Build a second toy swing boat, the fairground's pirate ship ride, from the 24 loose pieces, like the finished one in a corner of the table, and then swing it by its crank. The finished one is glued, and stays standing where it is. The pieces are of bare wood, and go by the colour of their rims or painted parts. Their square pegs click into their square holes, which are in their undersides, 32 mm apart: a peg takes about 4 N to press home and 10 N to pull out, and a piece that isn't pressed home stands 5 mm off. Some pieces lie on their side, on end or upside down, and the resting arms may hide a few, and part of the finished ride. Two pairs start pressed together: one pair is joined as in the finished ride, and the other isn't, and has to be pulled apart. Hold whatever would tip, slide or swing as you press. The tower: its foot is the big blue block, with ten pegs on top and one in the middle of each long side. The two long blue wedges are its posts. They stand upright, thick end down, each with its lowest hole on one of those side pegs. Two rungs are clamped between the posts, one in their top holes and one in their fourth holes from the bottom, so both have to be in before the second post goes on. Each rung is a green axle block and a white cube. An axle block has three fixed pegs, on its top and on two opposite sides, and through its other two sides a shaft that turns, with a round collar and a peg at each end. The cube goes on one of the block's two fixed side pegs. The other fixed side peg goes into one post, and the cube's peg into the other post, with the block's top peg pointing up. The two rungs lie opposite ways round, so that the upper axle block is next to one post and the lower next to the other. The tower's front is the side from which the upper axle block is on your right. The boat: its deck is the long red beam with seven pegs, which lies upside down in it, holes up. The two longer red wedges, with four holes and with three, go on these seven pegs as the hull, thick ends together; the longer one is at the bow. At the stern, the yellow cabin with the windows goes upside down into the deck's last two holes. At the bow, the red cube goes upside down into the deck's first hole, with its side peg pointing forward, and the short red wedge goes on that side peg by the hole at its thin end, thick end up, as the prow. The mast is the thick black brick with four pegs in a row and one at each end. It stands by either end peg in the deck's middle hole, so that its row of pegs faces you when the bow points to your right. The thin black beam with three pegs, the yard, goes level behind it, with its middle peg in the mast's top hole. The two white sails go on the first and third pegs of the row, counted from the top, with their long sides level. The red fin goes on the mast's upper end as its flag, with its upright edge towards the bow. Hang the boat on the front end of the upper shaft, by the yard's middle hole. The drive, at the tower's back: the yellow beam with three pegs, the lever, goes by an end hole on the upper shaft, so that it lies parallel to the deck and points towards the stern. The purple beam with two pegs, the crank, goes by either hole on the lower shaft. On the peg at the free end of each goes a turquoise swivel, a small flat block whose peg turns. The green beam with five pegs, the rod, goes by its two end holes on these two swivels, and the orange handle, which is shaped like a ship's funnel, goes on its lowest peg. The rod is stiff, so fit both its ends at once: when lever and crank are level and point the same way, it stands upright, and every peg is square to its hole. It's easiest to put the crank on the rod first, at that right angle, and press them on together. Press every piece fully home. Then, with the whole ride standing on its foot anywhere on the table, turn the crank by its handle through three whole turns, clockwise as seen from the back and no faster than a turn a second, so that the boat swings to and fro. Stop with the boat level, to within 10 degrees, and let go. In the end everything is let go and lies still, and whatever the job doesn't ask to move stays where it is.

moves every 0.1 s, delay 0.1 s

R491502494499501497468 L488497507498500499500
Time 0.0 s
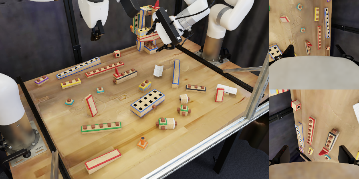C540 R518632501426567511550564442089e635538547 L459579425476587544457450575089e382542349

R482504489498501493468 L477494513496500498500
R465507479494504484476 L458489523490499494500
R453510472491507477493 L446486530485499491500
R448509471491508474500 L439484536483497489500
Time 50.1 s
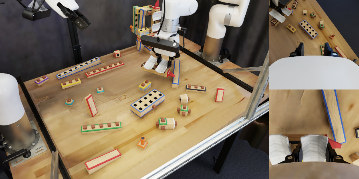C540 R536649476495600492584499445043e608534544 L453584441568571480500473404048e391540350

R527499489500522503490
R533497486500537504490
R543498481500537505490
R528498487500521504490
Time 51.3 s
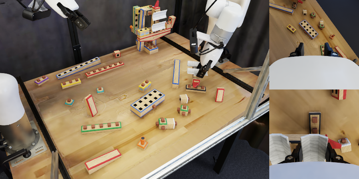C540 R573649460477597504482500402043e619534546 L453584441568571480500473404048e391540350

R501515502
R501506502
hold
hold
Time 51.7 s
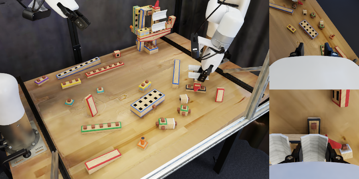C540 R575654459476597504482499402043e617534542 L453584441568571480500473404048e391540350

R500500499
R500501499501499501490
R500502500
R501502499
R500502500
R500502500
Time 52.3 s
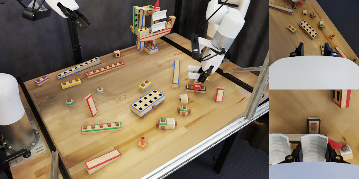C540 R575655459475597504483500401043e617534542 L453584441568571480500473404048e391540350

R500502501
R501502501
R501502502
R501502502
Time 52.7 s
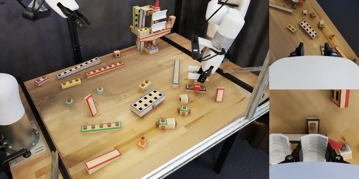C540 R575655459475597504483499401043e617534541 L453584441568571480500473404048e391540350

R501502502
R501502502
R501502502
R501502502
R501502502
R501502502
R501502503
R502501504
R502501504
R501501503
R499500501
hold
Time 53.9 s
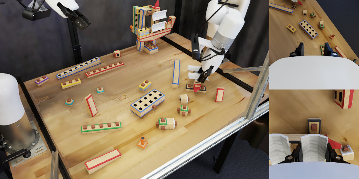C540 R575655460475597504483500401043e617534542 L453584441568571480500473404048e391540350

hold
hold
hold
R500501500
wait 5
R500502500499501499490
R499504500
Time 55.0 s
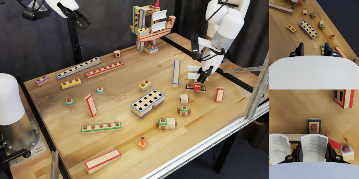C540 R575656460476597504483500401043e617534542 L453584441568571480500473404048e391540350

R499505501
R500504501
R501504501
R501504501
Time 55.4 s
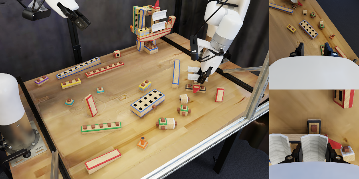C540 R575657460476597503482499402043e617534541 L453584441568571480500473404048e391540350

R501504502
R501504503501500499490
R501503503
R501503503
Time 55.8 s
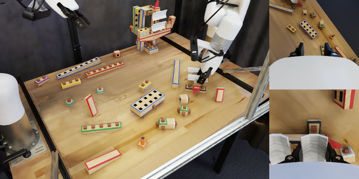C540 R575658460476597503482499402044e616534540 L453584441568571480500473404048e391540350

R501502503
R501502502
R500503502
R500503503
R500500500
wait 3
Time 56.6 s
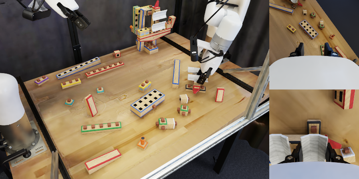C540 R575658460477597504482500402043e616534540 L453584441568571480500473404048e391540350

hold
R500490501
R500478501
R500473498498505501490
R501474498497510501490
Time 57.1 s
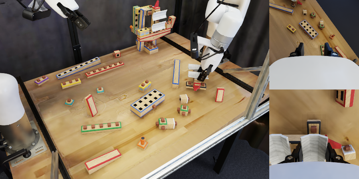C540 R575653461477597505480501402043e618534543 L453584441568571480500473404048e391540350

R505483501496523502490
R508490501495535503490
R509496503496539504490
R508496502496542505490
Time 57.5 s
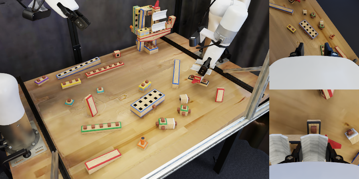C540 R578647462477597509442494419043e622535546 L453584441568571480500473404048e391540350

R508498502496541505490
R508499502495539506490
R507505502497527505490
R505510501499516503490
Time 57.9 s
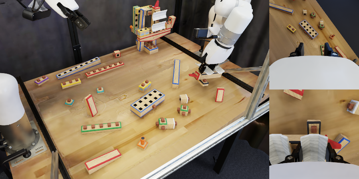C540 R581647464477596517407484467043e623535543 L453584441568571480500473404048e391540350

R503519501500508501490
R501525500
R502522503
R502514503
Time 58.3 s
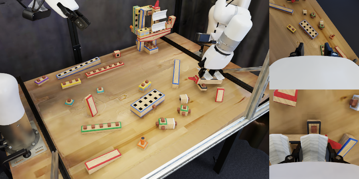C540 R581655464477596518404482478043e620534539 L453584441568571480500473404048e391540350

R501506501
R500502500
R500500500500500500514
R500500500500500500507
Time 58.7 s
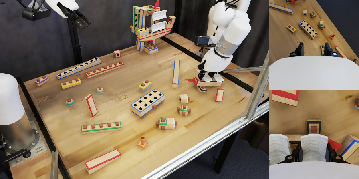C540 R582657464478596519404482477044e619534537 L453584441568571480500473404048e391540350

R500500500500500500505
hold
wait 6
R502492498 L505505490498500503509
R504483496 L511509480497501506509
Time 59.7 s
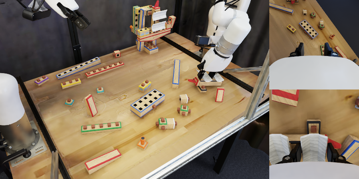C540 R582657464478596519404482478050e619534538 L454584441567571480501472404049e391541350

R504467494 L520516464495502514506
R504456494 L525521453492502521500
R501460493 L530524446492503525500
R499469495 L530524446492502527500
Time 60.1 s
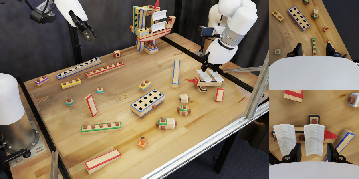C540 R584644464478595520404483477050e624535543 L462591426549582471508463408056e392542346

R499484498 L530524445493502528500
R500494497 L530523446493501528500
L531523445495500526500
L531523445498500524500
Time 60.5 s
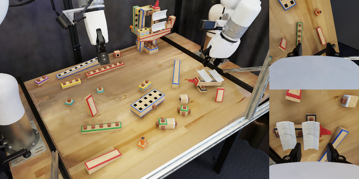C540 R583638463478596519404482477050e626535546 L473601403514591462527459413056e396541349

L529524445500500521500
L529525445501499519500
L519534447505497516500
L510540449507497514500
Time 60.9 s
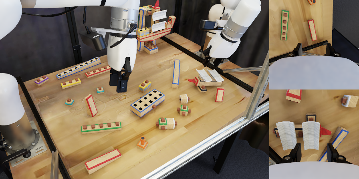C540 R584638463478596519404482477050e626535546 L485612382488592462543471415056e402540354

L491550461510496511500
L480556472511496507500
L474561480511495505500
L475562484511496503500
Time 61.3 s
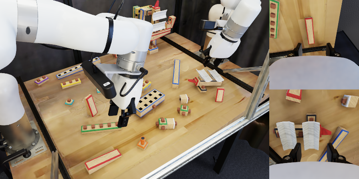C540 R584638463478596519404482477050e626535546 L482632367479594474552488415056e402545344

L475562487510497501500
L476562488508497500500
L481548493505498501500
L485534496
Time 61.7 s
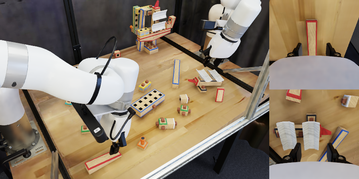C540 R584638463478596519404482477050e626535546 L475656361480597484556498417056e397552333

L494517499
L496506500
hold
hold
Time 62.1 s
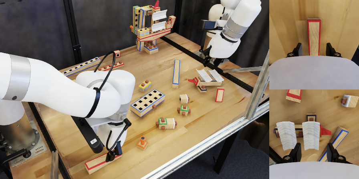C540 R584638463478596519404482477050e626535546 L472663360479597486556500417056e397554331

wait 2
L498507500
L497515499
L495517498
L494515498
L496511499
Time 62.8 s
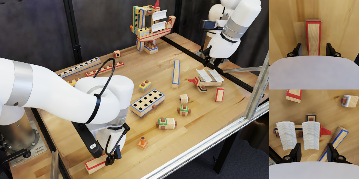C540 R584638463478596519404482477050e626535546 L471668360479597486556500417056e398555330

L497508500
L499504500500500500460
L499502500500500500460
L499501500500500500460
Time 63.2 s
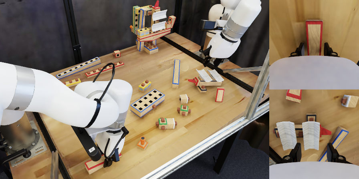C540 R584638463478596519404482477050e626535546 L470670359479597486556500417039e399556330

L499500500500500501469
L500500500500500501469
L500501500500500500469
hold
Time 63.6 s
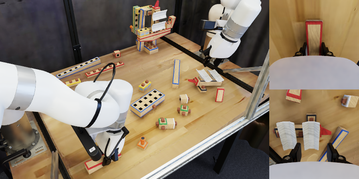C540 R584638463478596519404482477050e626535546 L470670359479597485556500417031e399556330

hold
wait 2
L500490500
L500480500
L503474510
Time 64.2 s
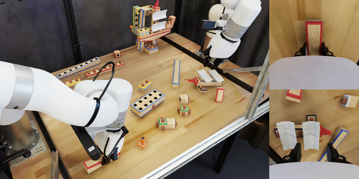C540 R584638463478596519404482477050e626535546 L470668360478597486556501417031e398555330

L504472520
L507476541
L510481556
L510483563
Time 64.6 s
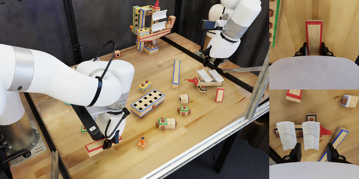C540 R584638463478596519404482477050e626535546 L471658372478597486555501416031e400553333

L510483562500500499490
L509483563
L509484563
L507488563
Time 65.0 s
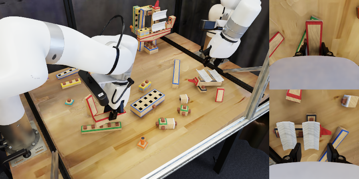C540 R584638463478596519404482477050e626535546 L474651399478597487555501416031e413550342

L505491564
L501497565
L499500565500500500490
L497503564
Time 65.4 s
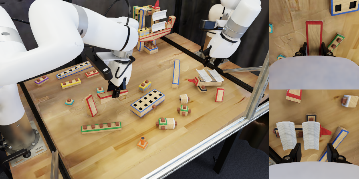C540 R584638463478596519404482477050e626535546 L475649426479597486555500416031e427549356

L497504564
L496505565500501500490
L496505566
L496505566
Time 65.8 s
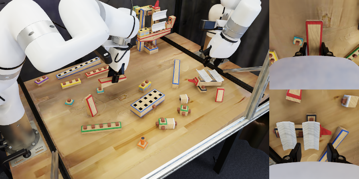C540 R584638463478596519404482477050e626535546 L472651453478597486554500416031e439553372

L496505566
L496505566
L497504567
L497504567
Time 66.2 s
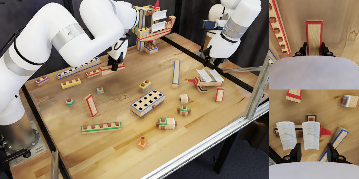C540 R584638463478596519404482477050e626535546 L470653476478597485554500416031e448561389

L497504568
L498507555501502500490
L500510544
L503517522
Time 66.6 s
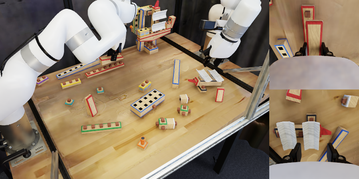C540 R584638463478596519404482477050e626535546 L467656504478597486554500416031e449574412

L501522508
L502514499
L500505499
hold
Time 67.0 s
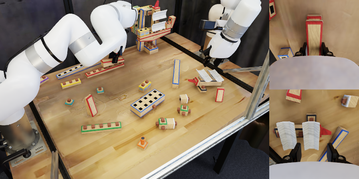C540 R584638463478596519404482477050e626535546 L467662508478597486553500415031e450579417

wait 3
L499501500
L499503499500500499490
L499505499
L500505499
L500504499
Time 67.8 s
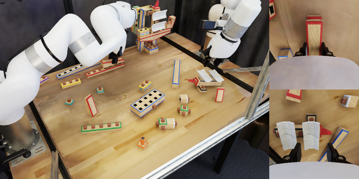C540 R584638463478596519404482477050e626535546 L467663508479597487553500415031e450579417

L500503499
L500502499
L500502500
hold
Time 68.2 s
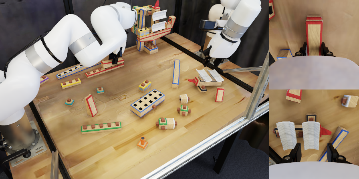C540 R584638463478596519404482477050e626535546 L467664507479597487553500415031e450580417

hold
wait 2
L500502499
L499504499
L499505499
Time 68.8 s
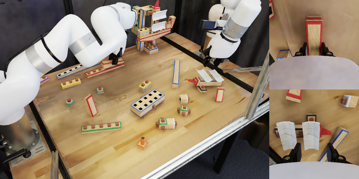C540 R584638463478596519404482477050e626535546 L467664508479597487553500415031e450580417

L499504499
L500505498
L500506498
L499506498
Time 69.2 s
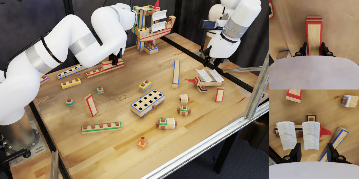C540 R584638463478596519404482477050e626535546 L467665507479597487553500415031e450580416

L499507498
L499507497
L499507497499500501490
L499506497
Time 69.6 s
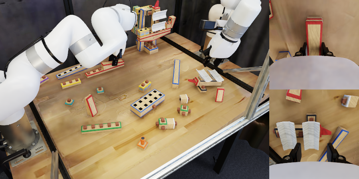C540 R584638463478596519404482477050e626535546 L467666507479597487553500415031e450580416

L500500500500500500490
L500500500
hold
hold
